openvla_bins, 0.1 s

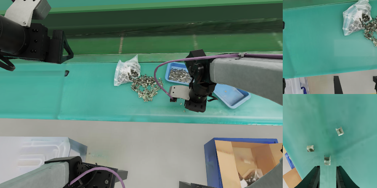R 199 48 564, 8 47 88, 30 -85 43, 16. L -223 -102 351, 12 -1 99, 99 11 -12, 90. Camera 559, -8 -47 -88

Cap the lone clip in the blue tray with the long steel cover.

128 128 129 128 128 128 46 128 128 128 128 128 128 255
